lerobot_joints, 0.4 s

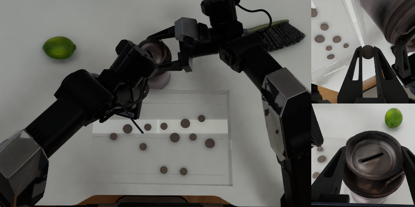R joints 24 134 -109 17 67 -41, 409 16 154, -9 96 -25, 99 10 1, 70. L joints -43 116 -113 59 1 -118, 321 37 153, 32 -31 -89, 90 -20 39, 18. Camera 103 1 876, 25 1 -97, 0 -100 -1
{"right_j1.pos": 23.8, "right_j2.pos": 133.8, "right_j3.pos": -109.3, "right_j4.pos": 16.8, "right_j5.pos": 66.8, "right_j6.pos": -41.2, "right_grip.pos": 72, "left_j1.pos": -42.9, "left_j2.pos": 115.6, "left_j3.pos": -113.1, "left_j4.pos": 58.5, "left_j5.pos": 1.1, "left_j6.pos": -117.7, "left_grip.pos": 18}

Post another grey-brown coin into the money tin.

{"right_j1.pos": 23.8, "right_j2.pos": 133.8, "right_j3.pos": -109.3, "right_j4.pos": 16.8, "right_j5.pos": 66.8, "right_j6.pos": -41.2, "right_grip.pos": 61, "left_j1.pos": -37.0, "left_j2.pos": 114.4, "left_j3.pos": -115.7, "left_j4.pos": 57.5, "left_j5.pos": -7.4, "left_j6.pos": -129.9, "left_grip.pos": 3}
